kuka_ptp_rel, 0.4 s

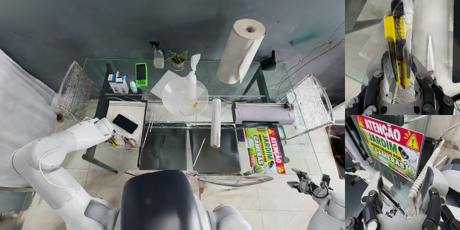R joints -158 -37 173 -82 28 40 73, 217 -670 96, 62 16 -77, -78 1 -62, 70. L joints 135 59 -98 -107 -104 32 -6, 414 360 61, 17 17 -97, 70 -72 0, 34. Camera 77 -32 1069, 45 1 -90, 3 -100 0

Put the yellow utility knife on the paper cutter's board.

R: GRIP(69.6)
L: PTP_REL {A1 0.59, A2 0.00, A3 -0.12, A4 0.09, A5 -0.01, A6 -0.13, A7 0.39}
L: GRIP(47.6)
